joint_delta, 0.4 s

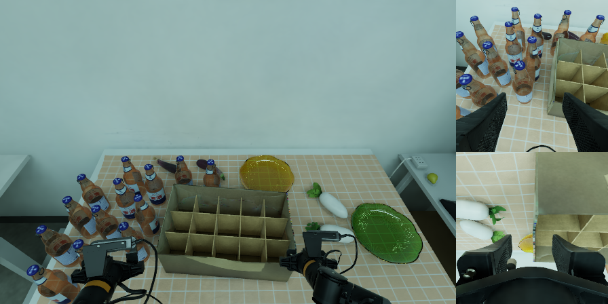R joints 56 67 -48 -40 60 75, 237 -161 199, 63 -6 -78, 6 100 -2, 50. L joints 3 34 -52 3 58 -5, 196 316 306, 80 10 -59, 13 -99 0, 65. Camera -51 59 905, 70 -1 -71, -1 -100 1

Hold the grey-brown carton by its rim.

R428560558455359540500 L387692565486206518499
